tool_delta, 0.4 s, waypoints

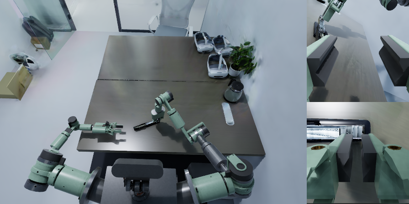R 43 1196 634, 1 99 14, 92 -7 38, 9. L -233 1152 539, 100 1 -4, -3 -51 -86, 46. Camera 1249, 1 83 56, 100 -1 0

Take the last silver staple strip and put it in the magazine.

R499500500500500500513 L500500500500501501501
